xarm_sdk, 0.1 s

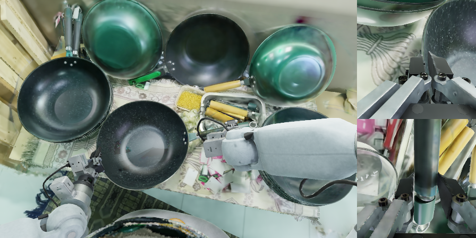R 472 -126 117, 50 -1 -86, 80 38 46, 25. L 327 319 80, 83 14 -54, 34 -90 29, 6. Camera 131 -7 939, 39 7 -92, 19 -98 0
right.set_servo_cartesian([471.6, -125.7, 116.8, 151.7, 11.4, 109.1])
right.set_gripper_position(230)
left.set_servo_cartesian([326.5, 319.2, 79.7, 152.1, -52.2, 43.4])
left.set_gripper_position(59)

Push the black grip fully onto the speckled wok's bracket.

right.set_gripper_position(94)
left.set_servo_cartesian([326.4, 319.3, 79.6, 152.1, -52.1, 43.4])
left.set_gripper_position(0)
